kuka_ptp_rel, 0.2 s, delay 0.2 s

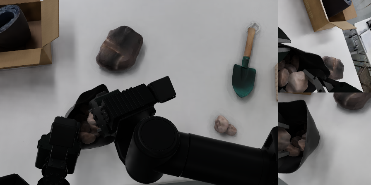R joints -57 -8 77 -90 -159 -50 -65, 448 118 154, 14 34 -93, -90 -36 -26, 41. L joints 2 31 -15 -134 43 67 39, 435 198 153, 76 1 -65, -19 -95 -23, 9. Camera 217 37 1031, 31 -1 -95, -4 -100 0

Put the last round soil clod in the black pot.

R: PTP_REL {A1 0.75, A2 1.56, A3 0.23, A4 3.70, A5 -0.21, A6 2.06, A7 1.83}
R: GRIP(0.0)
L: GRIP(0.0)
